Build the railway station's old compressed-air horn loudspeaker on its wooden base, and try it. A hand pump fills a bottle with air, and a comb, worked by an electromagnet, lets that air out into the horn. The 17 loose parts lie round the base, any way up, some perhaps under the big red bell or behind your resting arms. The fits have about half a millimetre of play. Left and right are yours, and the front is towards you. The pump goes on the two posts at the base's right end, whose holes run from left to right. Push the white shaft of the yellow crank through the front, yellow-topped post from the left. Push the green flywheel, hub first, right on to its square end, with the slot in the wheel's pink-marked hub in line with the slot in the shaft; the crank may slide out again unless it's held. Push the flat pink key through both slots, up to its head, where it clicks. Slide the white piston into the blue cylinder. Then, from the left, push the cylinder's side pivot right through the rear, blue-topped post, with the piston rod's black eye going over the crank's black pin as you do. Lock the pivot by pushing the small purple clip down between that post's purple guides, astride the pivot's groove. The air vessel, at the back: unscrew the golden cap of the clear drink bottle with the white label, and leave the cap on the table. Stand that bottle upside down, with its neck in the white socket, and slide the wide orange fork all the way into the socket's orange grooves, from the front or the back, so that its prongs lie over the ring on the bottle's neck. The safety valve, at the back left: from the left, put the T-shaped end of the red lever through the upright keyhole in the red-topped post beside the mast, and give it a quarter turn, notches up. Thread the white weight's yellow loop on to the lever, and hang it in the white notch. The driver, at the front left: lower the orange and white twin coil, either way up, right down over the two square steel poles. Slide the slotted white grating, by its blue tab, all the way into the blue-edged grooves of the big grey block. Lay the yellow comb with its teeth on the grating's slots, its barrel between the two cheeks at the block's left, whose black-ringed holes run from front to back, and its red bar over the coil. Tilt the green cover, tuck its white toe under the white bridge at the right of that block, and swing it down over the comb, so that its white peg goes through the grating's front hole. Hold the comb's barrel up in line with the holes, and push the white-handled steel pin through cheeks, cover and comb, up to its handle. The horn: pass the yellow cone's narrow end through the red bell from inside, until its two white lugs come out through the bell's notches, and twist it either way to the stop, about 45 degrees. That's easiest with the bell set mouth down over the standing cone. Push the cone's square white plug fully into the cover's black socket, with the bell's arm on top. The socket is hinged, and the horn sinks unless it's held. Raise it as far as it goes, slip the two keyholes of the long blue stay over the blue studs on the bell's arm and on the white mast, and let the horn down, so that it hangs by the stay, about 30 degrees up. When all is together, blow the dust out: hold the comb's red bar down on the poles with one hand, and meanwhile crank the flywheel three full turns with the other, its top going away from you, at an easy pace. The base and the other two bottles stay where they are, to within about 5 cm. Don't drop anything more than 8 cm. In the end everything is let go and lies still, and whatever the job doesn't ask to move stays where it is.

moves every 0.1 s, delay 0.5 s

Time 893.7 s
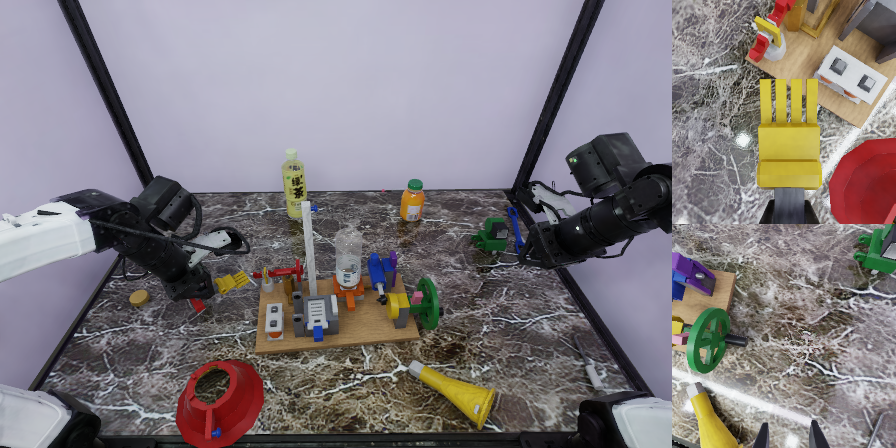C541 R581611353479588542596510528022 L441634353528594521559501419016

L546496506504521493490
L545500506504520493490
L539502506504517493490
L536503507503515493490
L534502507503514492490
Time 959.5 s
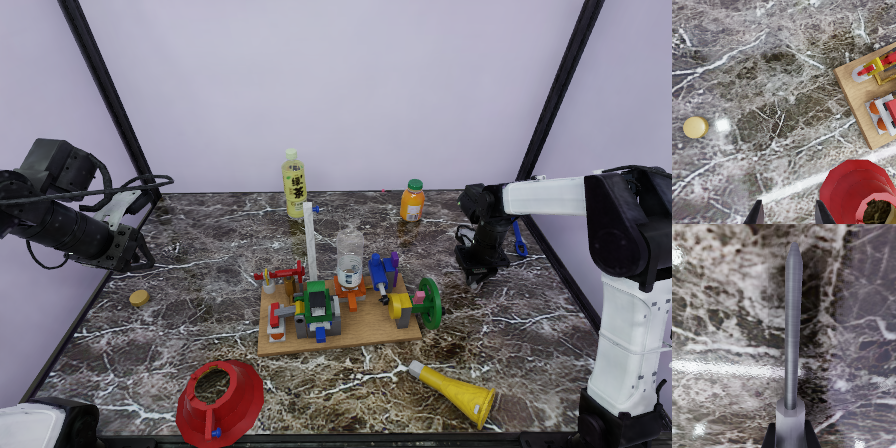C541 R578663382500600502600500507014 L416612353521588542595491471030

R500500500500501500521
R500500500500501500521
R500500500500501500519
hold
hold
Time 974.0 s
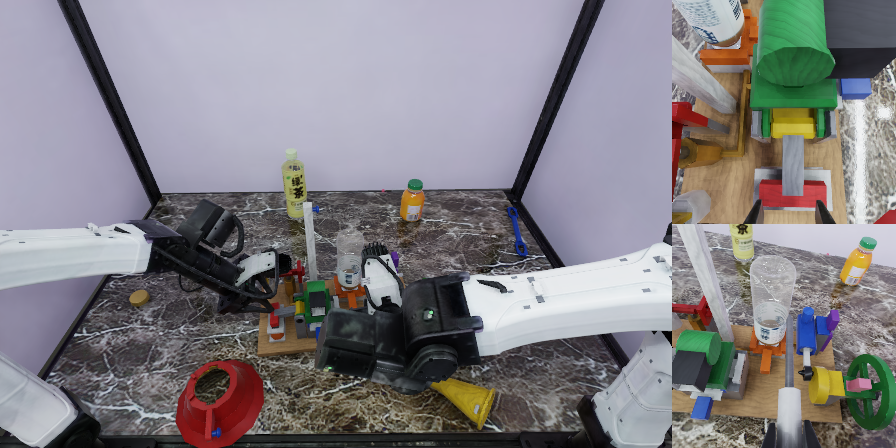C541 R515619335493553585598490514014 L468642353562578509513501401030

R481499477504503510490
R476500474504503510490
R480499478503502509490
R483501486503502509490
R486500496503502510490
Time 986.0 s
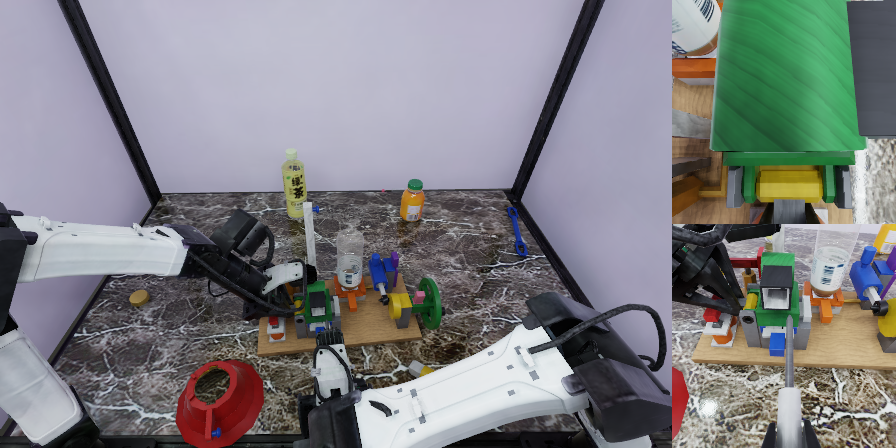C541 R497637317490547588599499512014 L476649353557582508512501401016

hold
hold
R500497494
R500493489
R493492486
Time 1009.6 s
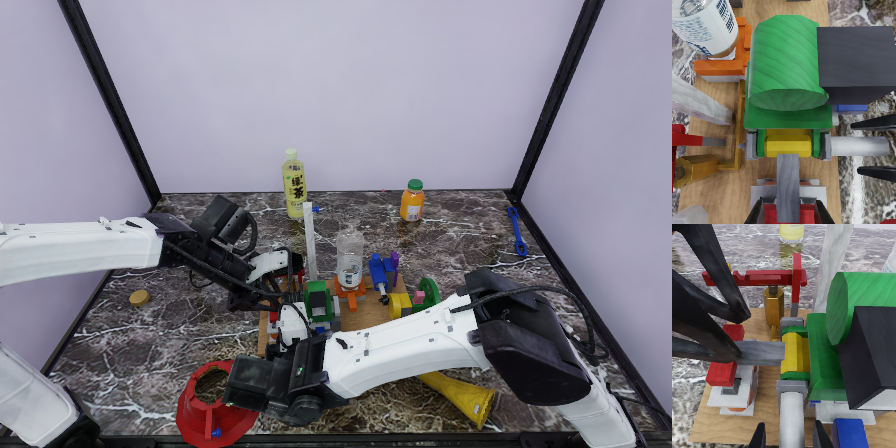C541 R481647340489548587599500512026 L472641353559580508513501401029

R499483494501502504500
R500484493501502503500
R499485496501502503500
R498485498501502503500
R499488501501501503500
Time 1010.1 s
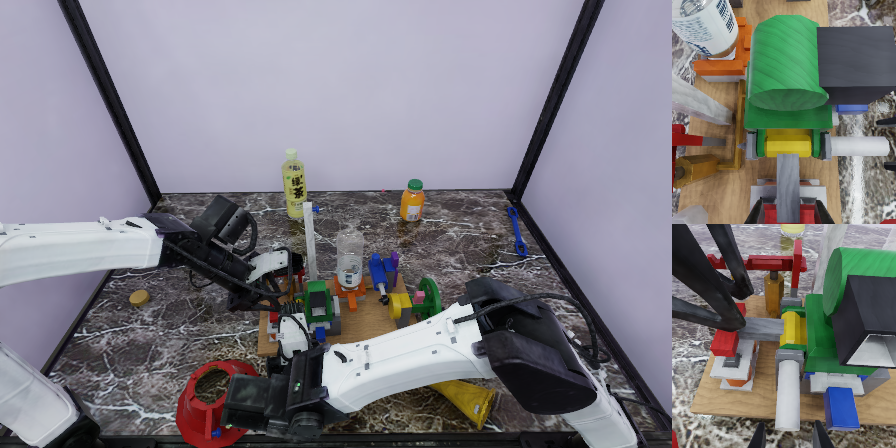C541 R482647336490548587599497513026 L472641353559580508513501401029

R499490502501501503500
R499491502
R500491502
R500491502
R499492502
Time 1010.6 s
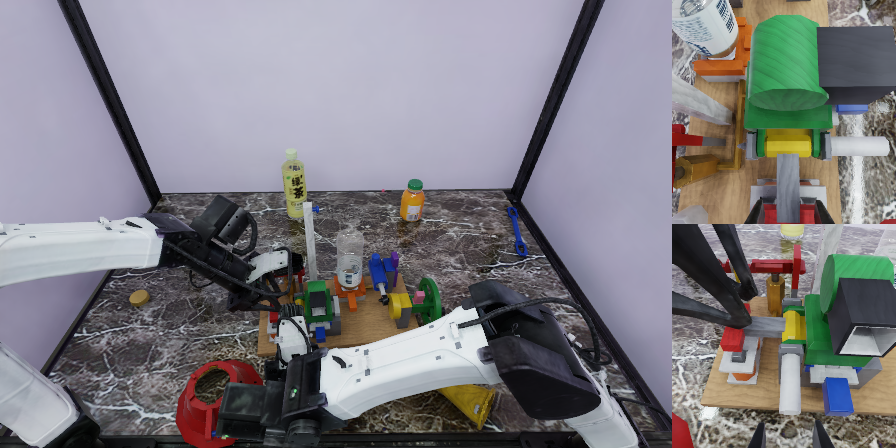C541 R482645333490548587599498513026 L472641353559580508513501401029

R499492501
R499494501
R499497501
R499498501
hold
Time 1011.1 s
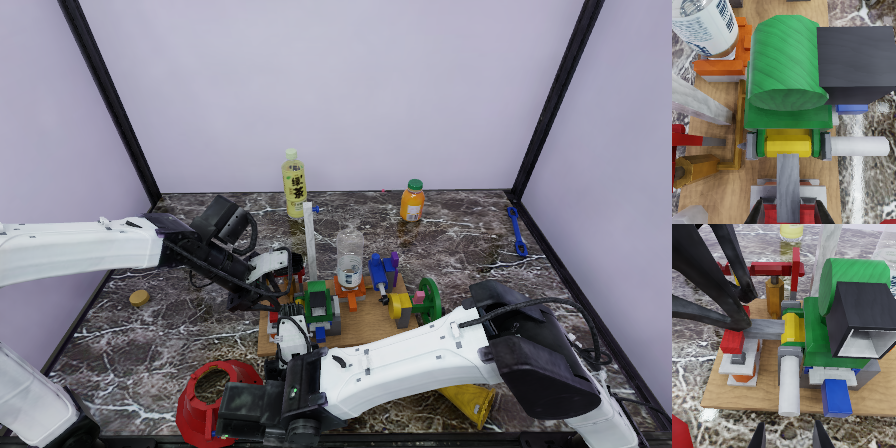C541 R482644333490547587599498512026 L472641353559580508513501401029

hold
R502493500499500500500
R505486501
R511473502497499500500
R516463502496499500500
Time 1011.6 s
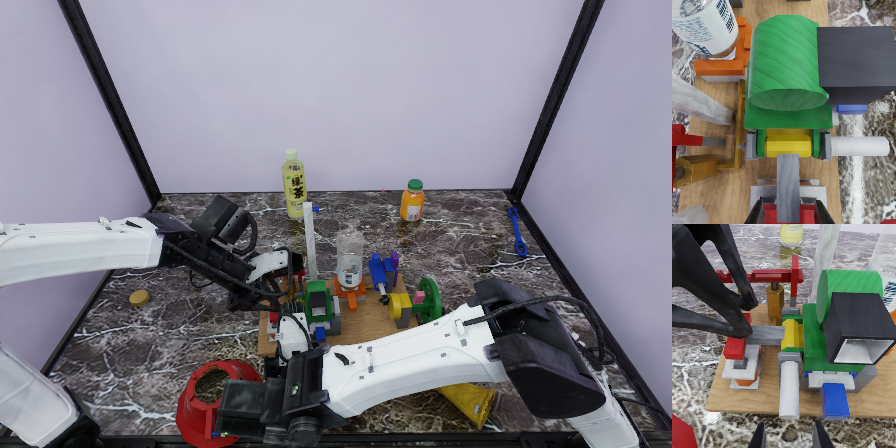C541 R482642333489547588599500512026 L472641353559580508513501401029

R517464503496499499500
R520468504495498496500
R521474505494498493500
R522476505493498492500
R522473505492497493500
R522469504492497494500
R522469504492497494500
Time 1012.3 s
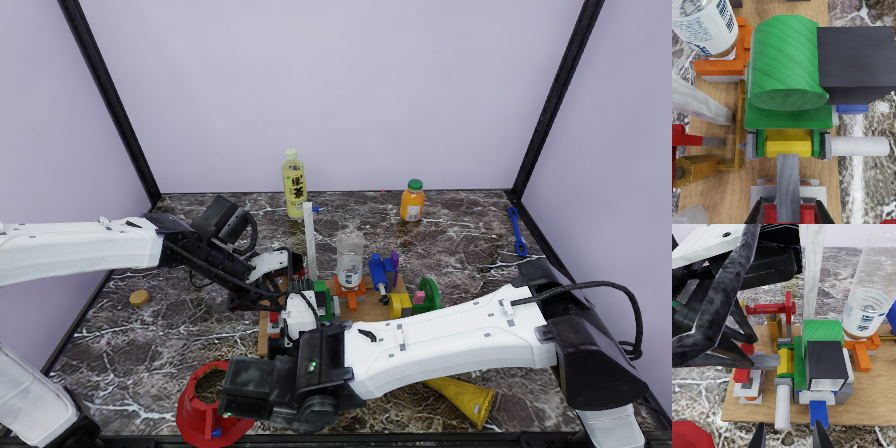C541 R486626334486546588599507512026 L472641353559580508513501401029

R528475504491496494500 L502495499500501500521
R534483505489496493500 L505489498500502500521
R533493505489495492500 L506487498500502500514
R537504506489495492500 L509478495499503500500
R539516505488494491500 L511474490498505501500
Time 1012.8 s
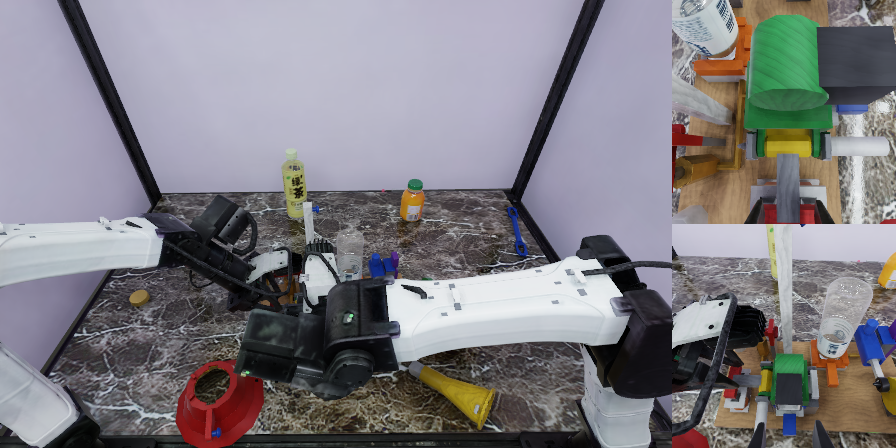C541 R493610336487549586599506512026 L472641353559580508513501401029

R540524505487494491500 L514469486497506502500
R539521506486493493500 L516467484497508502500
R537519506486493495500 L516469482496508503500
R536519505486492496500 L515471480495509503500
R534520505486492496500 L520478478495510503500
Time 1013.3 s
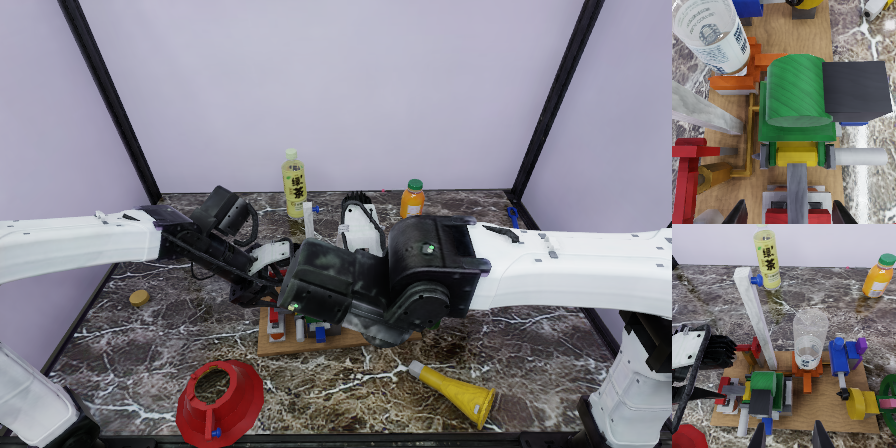C541 R506598339485554583599507513026 L474636355561579510512503401050

R533520504486492497500 L524485476495512503500
R532520504486491497500 L528491474495514502500
R532521504486491497500 L533497473495516501500
R531520504486490497500 L536500472496517500500
R530520504486490497500 L539501472496518498500
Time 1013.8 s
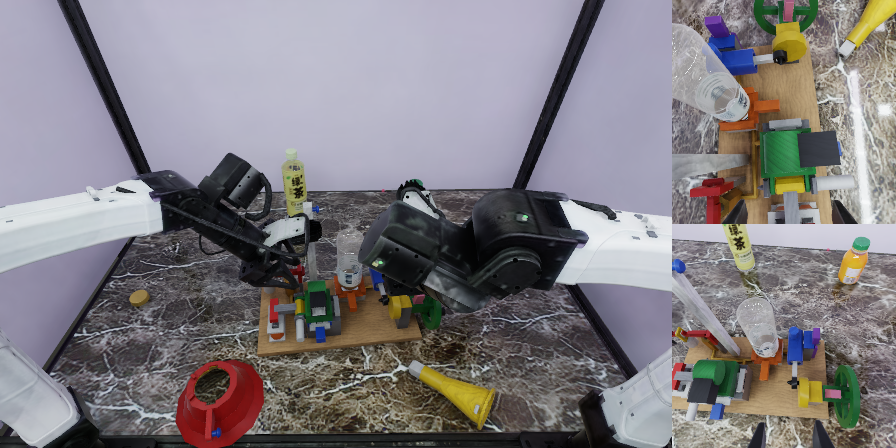C541 R526599343486563576599504515026 L483620353563577507504505400050

R529521504485489496500 L541501471497518498500
R530522503485488496500 L541500472497518497500
R530522502484487495500 L542499472497518497500
R530525501484486496500 L541499472497519497500
R528527501484486497500 L541500471497519497500
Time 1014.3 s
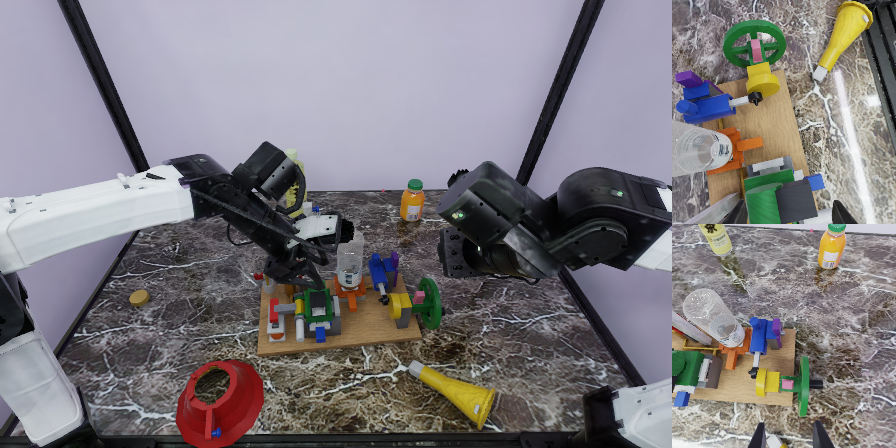C541 R545599347485571569599507515026 L496616347563578496488505401050

R526529501484485498500 L539501471497519498500
R524532501484485499500 L536508471496518499500
R523533503485484500500 L532514472496518500500
R517533502486484501500 L525518474495515501500
R508528502488484502500 L518528477495513503500
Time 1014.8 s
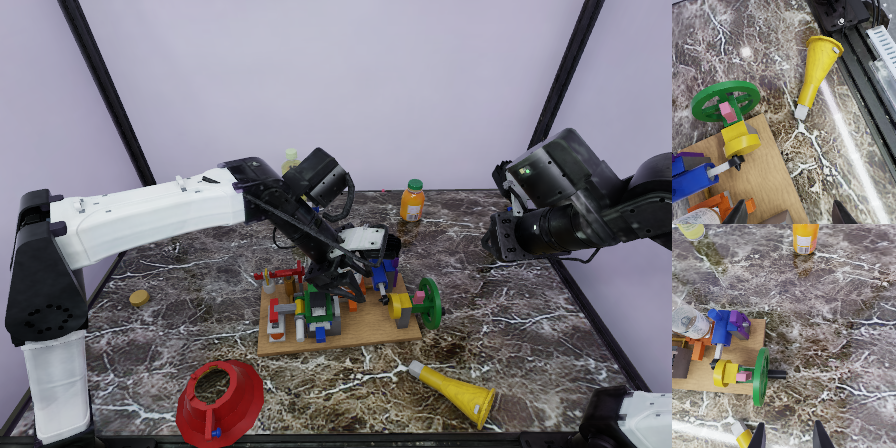C541 R563599350485577562599507515026 L514617341564576485469507405050

R499523501490485503500 L513535479495511503500
R496521502491486504500 L510537481495510503500
R493520502492489504500 L511541483495509503500
R490519503493491504500 L513543484495509502500
R487517502493492504500 L514544485496508502500
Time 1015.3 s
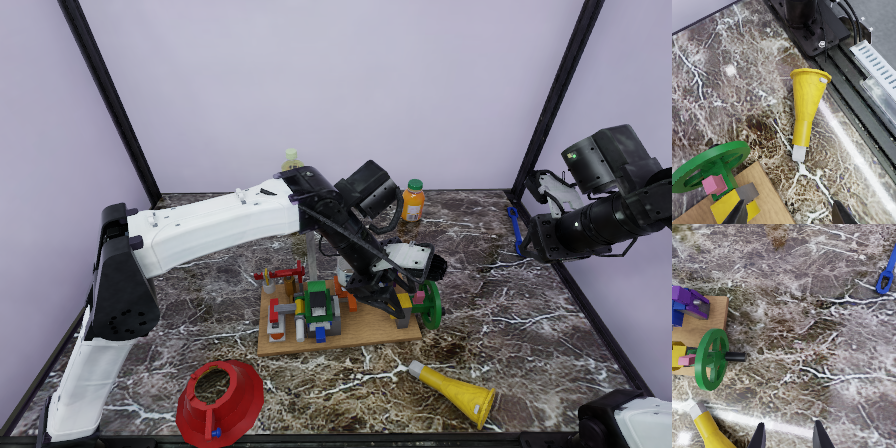C541 R581606352488585551599505516026 L530621335562574474453508412050

R487516503494493505500 L511529486496507500500
R487515503494494505500 L511522487497506499500
R487515503494494505500 L511515488497506498500
R489512503495495504500 L512514489497506498500
R492506503498496504500 L510517488497506499500
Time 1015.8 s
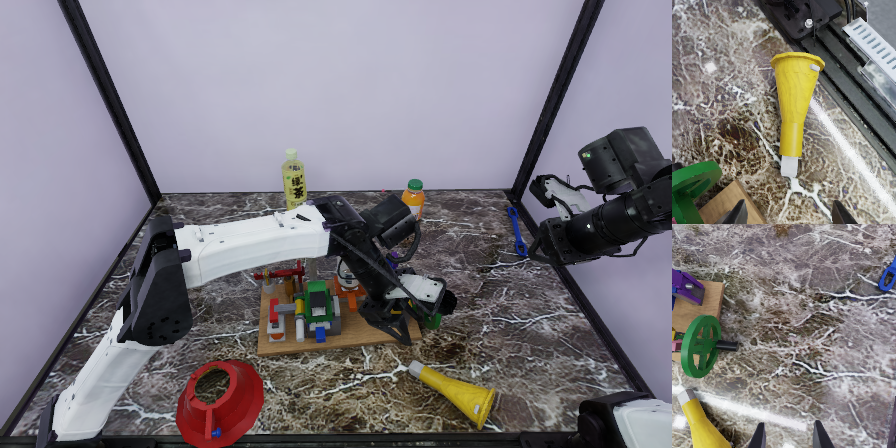C541 R584607352485587548597504523026 L533637331554577467445502416050

R494500504501498503500 L507517488496505499500
R497498503 L505511488496505499500
R498498502 L505507489497504498500
L505506489497504499500
L505506488496504499500
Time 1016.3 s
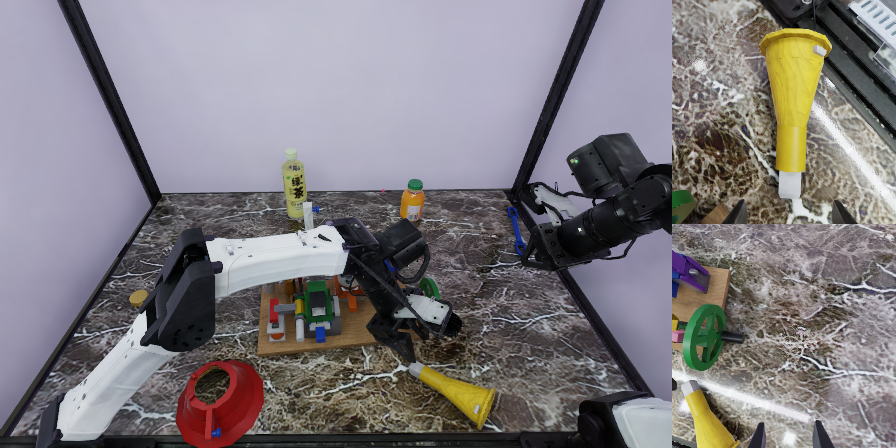C541 R582612352481589541596508527026 L537648330551578464442500419050

L505508488496504499500
L504509488496504500500
L502506489496504500500
L503502489496504499500
L501499489496503499500
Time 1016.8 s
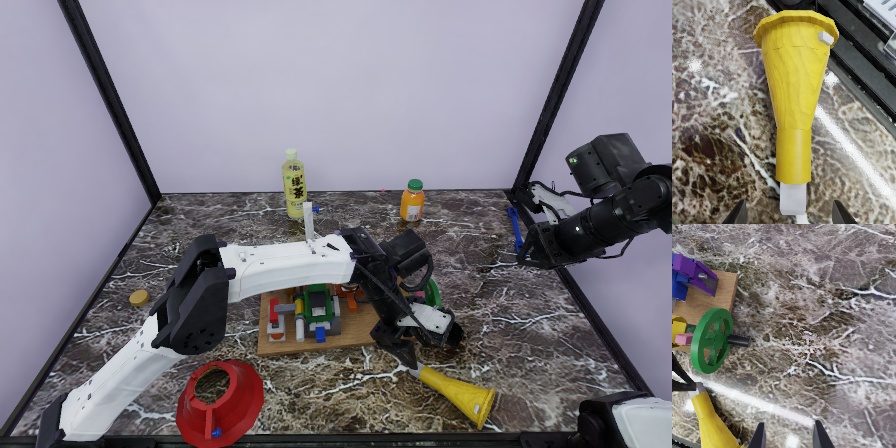C541 R580612353478588542595510528026 L538653330550579463440500420050

L500498488496503499500
L499498488496503499500
L499498488496503499500
L499499489496503500500
L499499492497502500500
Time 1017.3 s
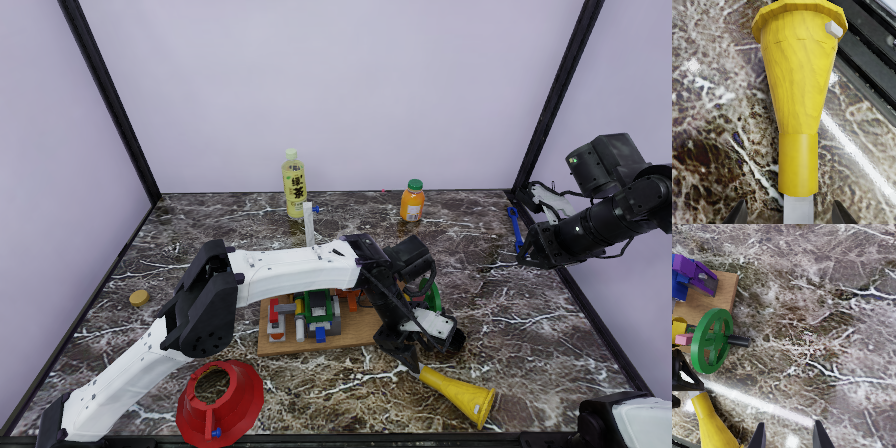C541 R580611353478588542595510528026 L539656330549579462439500420050

L498500496
L498501499
L497501500
L497502501
L497502501
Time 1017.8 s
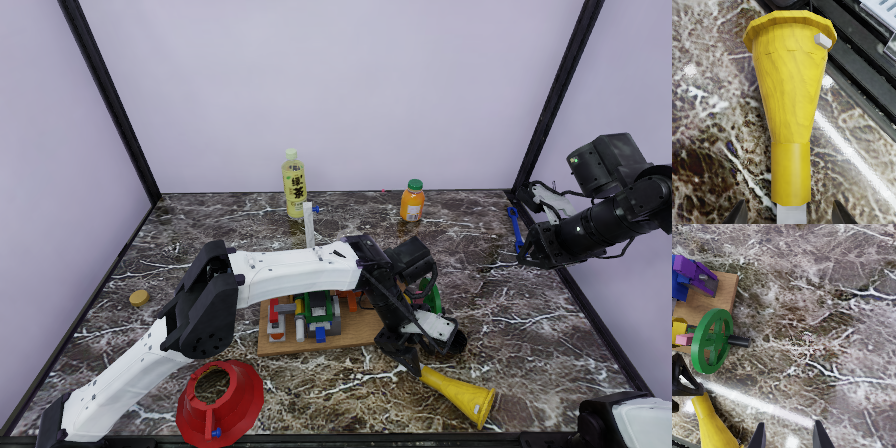C541 R580611353479588542595510528026 L540655327549577459437498422050

L498501501
L498501501
L498501501
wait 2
L503502500
L506503498502500501500
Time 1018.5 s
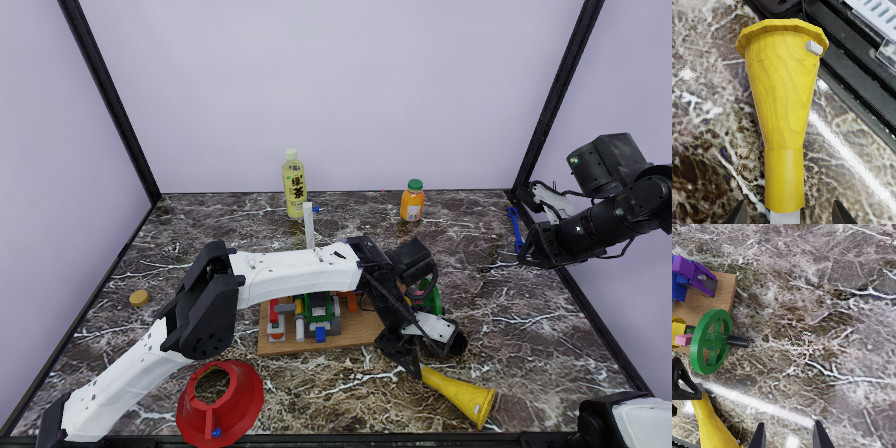C541 R581611353479588542596510528026 L540655326549576458437497422050

L510508496
L513511495
L514514494503499501500
L511511496503499502500
L511508499503498501500
L510506502503497500500
L508508502503497501500
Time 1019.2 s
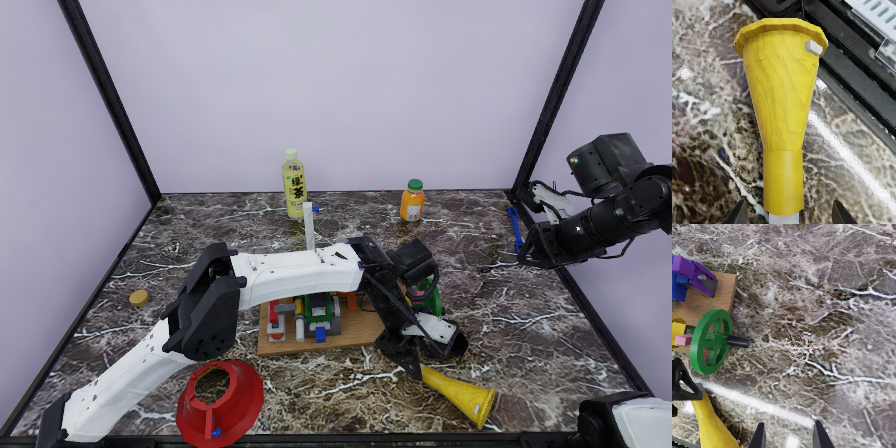C541 R581611353479588542596510528026 L540656326548577457437497423050

L509510501503497501500
L509510501503497501500
L509509501503497500500
L510506502503497499500
L510503504503497499500
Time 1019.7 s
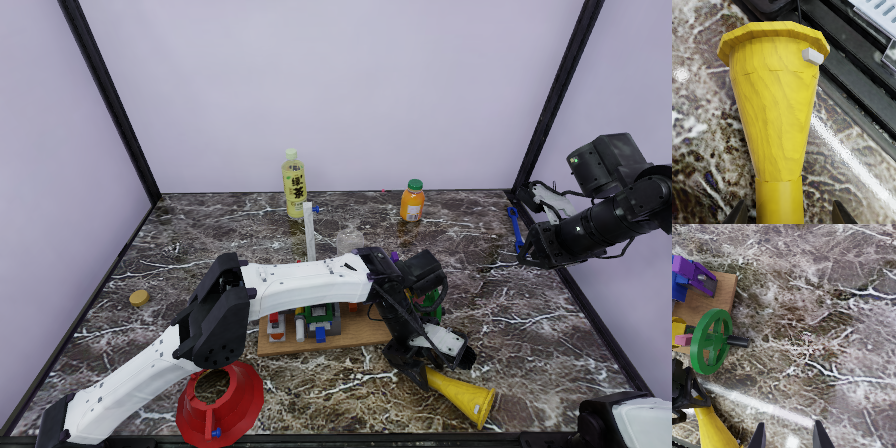C541 R581611353479588542596510528026 L543659323547577457435497424050

L509503504503497499500
L509503505503497499500
L508502504503497499500
L508502504503497499500
L508502504503497499500
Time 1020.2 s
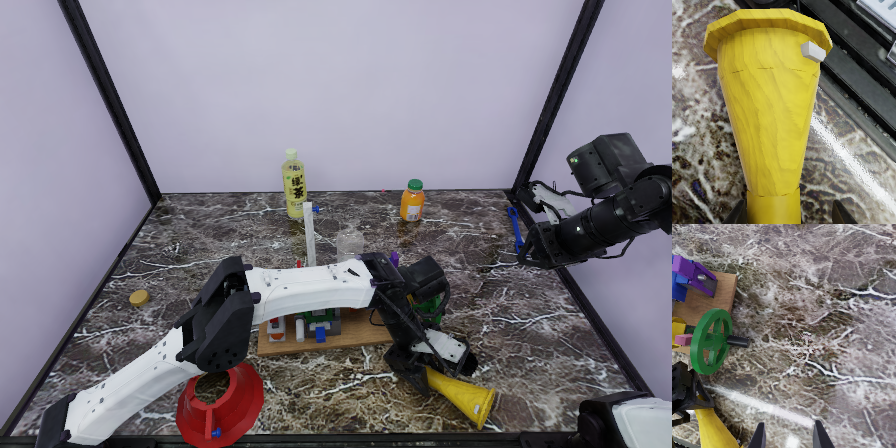C541 R581611353479588542596510528026 L543662322545578457435495424050

L507501504503498499500
L506500503
L504499503
L502499502
hold
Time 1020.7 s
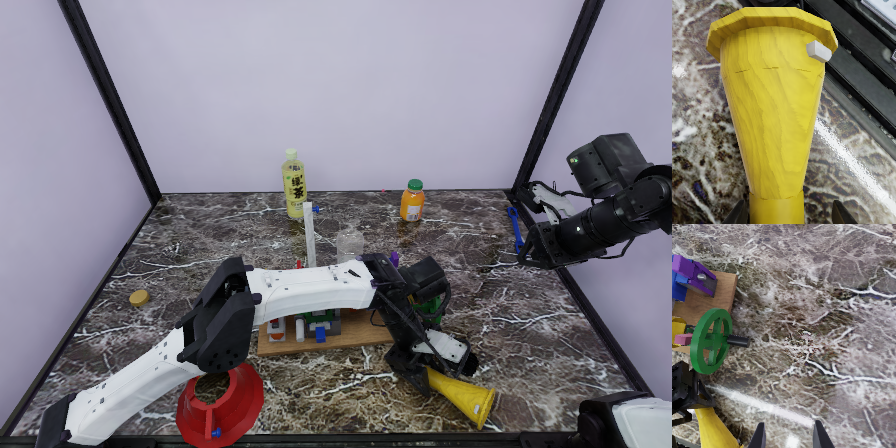C541 R581611353479588542596510528026 L544662322546578458436496423050

hold
hold
L499500500499500500466
L499501500499500500466
L499501500499500500477
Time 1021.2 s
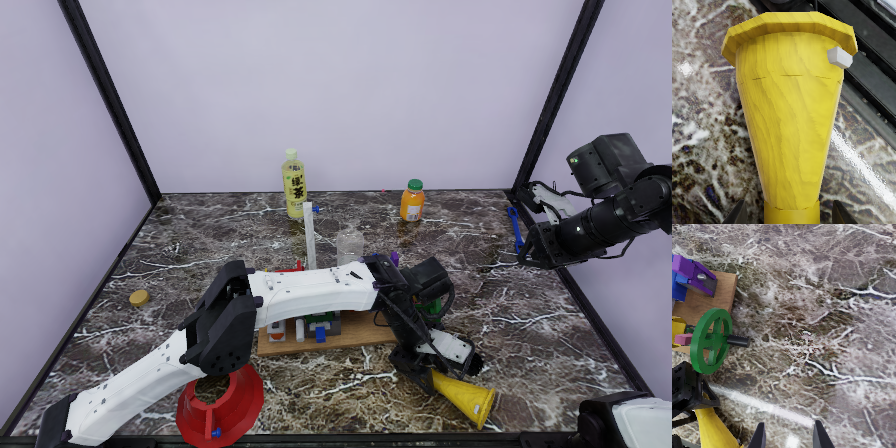C541 R581611353479588542596510528026 L546662323547579460437498422050

L499500500499500500489
L499501500499500500489
L499500499499500500489
hold
hold
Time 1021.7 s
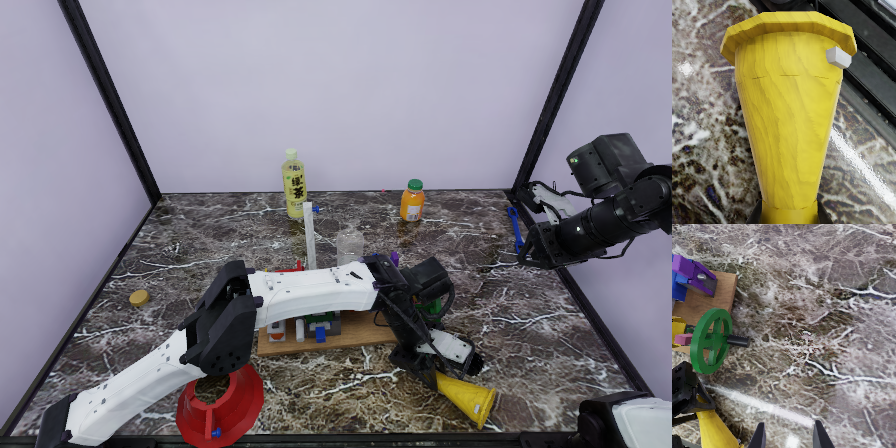C541 R581611353479588542596510528026 L546662323547579460437498422028

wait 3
L498501499
L497501499
L497501499
L497501499
L497501499
L497501499
L497501499
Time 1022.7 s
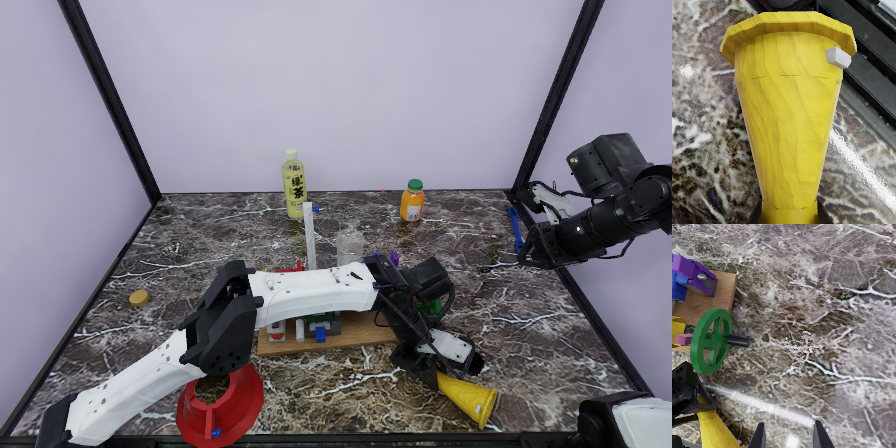C541 R581611353479588542596510528026 L546662323548578460437499422028

L497501499
L497501500
L497501499
L496498499
L495495498
L489484498
L485473497
L480457498500498500490
L480440499500497498490
L481422505498492495490
L493428509500492492490
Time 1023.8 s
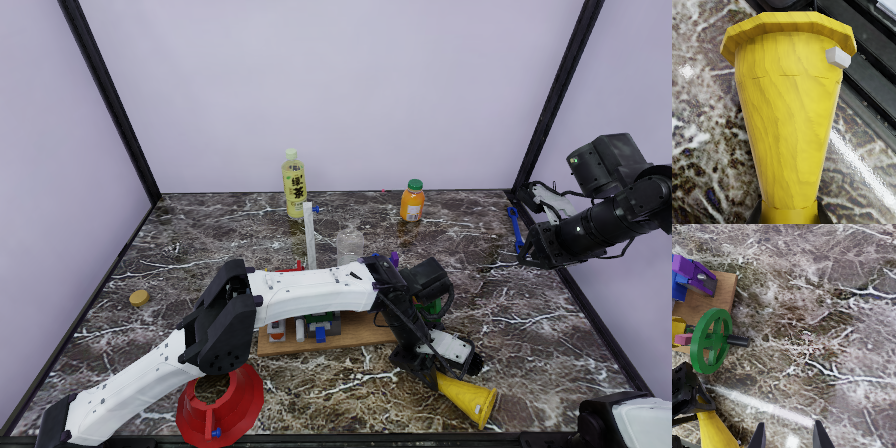C541 R581611353479588542596510528026 L546662322548578460437498422028

L492422513498488491490
L490422515495485492490
L483420513492483494490
L482411513491481494490
L489425510493486492490
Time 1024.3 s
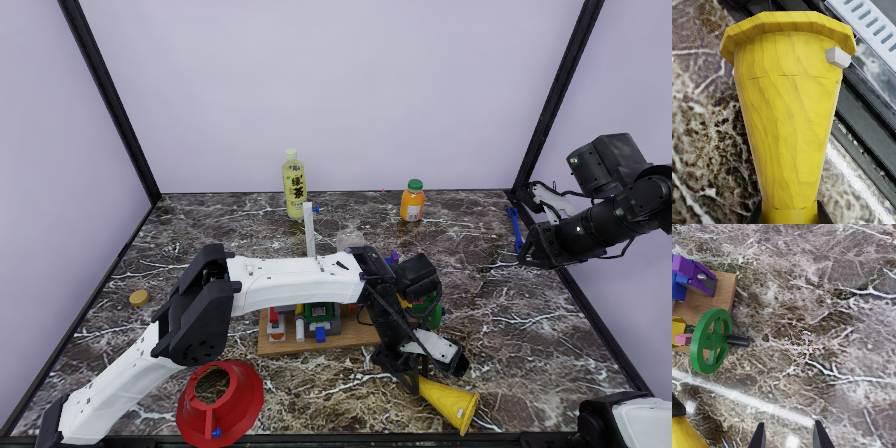C541 R581611353479588542596510528026 L535654318541580457439489421028

L488424507492486493490
L486425507491485493490
L482419508489483494490
L488426508493486492490
L486425509492486491490
